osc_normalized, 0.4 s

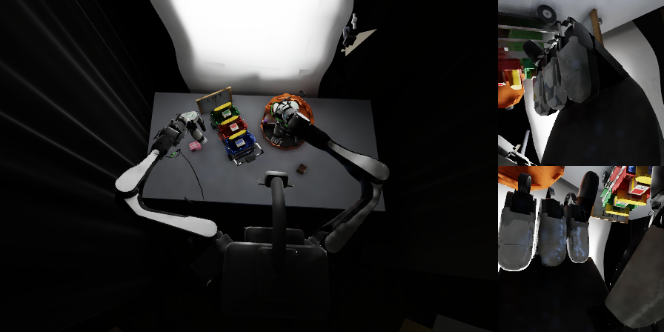R 441 -50 251, -23 41 -88, -96 4 27, 53, tips 29 115 76, 32 37 83, 25 75 10, 40 75 -2, 55 74 -17. L 463 284 122, -1 -86 -50, 93 18 -33, 54, tips 32 -115 72, 34 -34 75, 16 -73 11, 30 -72 -4, 44 -72 -18. Camera -34 59 1192, 31 0 -95, 5 -100 2

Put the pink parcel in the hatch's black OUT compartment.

[0.000, 0.000, 0.000, 0.000, 0.000, 0.000, -0.26, 0.000, 0.000, 0.000, 0.000, 0.000, 0.000, 0.000, 0.000, 0.000, 0.000, 0.000, 0.000, 0.000, 0.000, 0.000, -0.114, 0.215, -0.165, 0.782, 0.092, 0.184, -0.33, -0.002, -0.008, 0.001, -0.001, 0.007, 0.002, 0.000, 0.000, 0.000, 0.000, 0.000, 0.000, 0.000, 0.000, 0.000]
